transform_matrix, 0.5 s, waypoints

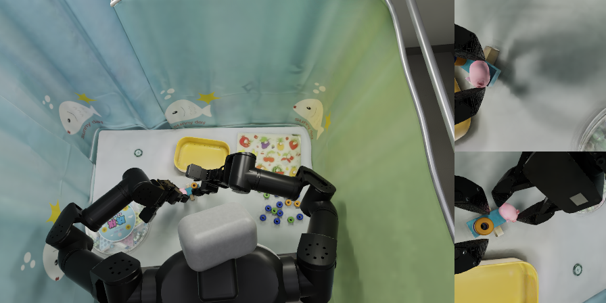R 364 100 99, 15 55 -83, 97 -26 0, 37. L 345 161 60, 18 -19 -97, 71 71 -1, 38. Camera 55 -34 1325, 34 -1 -94, -9 -100 -2
right matrix: 0.215 0.966 0.146 0.364 0.797 -0.260 0.545 0.100 0.564 -0.001 -0.826 0.099; gripper: 0.037
left matrix: -0.685 0.705 0.182 0.345 0.680 0.709 -0.188 0.161 -0.261 -0.005 -0.965 0.060; gripper: 0.038

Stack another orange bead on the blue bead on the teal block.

right matrix: 0.215 0.968 0.130 0.361 0.801 -0.251 0.543 0.089 0.558 -0.012 -0.830 0.122; gripper: 0.038
left matrix: -0.686 0.704 0.183 0.344 0.680 0.710 -0.184 0.161 -0.259 -0.002 -0.966 0.061; gripper: 0.056
